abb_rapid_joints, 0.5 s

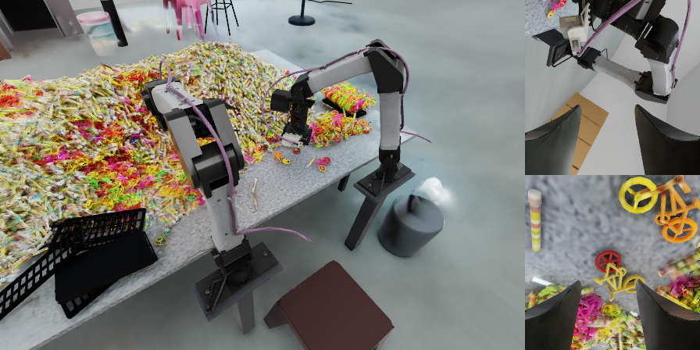R joints 33 109 76 -58 -4 -95, 299 -143 53, -6 6 -100, 79 62 -1, 55. L joints -3 94 83 -66 66 -38, 284 133 277, 5 -91 -40, 43 -34 83, 54. Camera -263 416 686, 57 -40 -72, -57 -82 0
T_ROB_R: MoveAbsJ [32.9,108.5,75.9,-58.4,-4.5,-95.2], vmax, fine, tool0;
T_ROB_R: g_MoveTo 54.9;
T_ROB_L: MoveAbsJ [-2.6,94.2,82.7,-65.8,65.6,-38.3], vmax, fine, tool0;
T_ROB_L: g_MoveTo 53.9;

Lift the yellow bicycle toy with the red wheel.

T_ROB_R: MoveAbsJ [32.1,109.4,72.3,-53.3,-4.7,-95.6], vmax, fine, tool0;
T_ROB_R: g_MoveTo 55.6;
T_ROB_L: g_MoveTo 55.0;
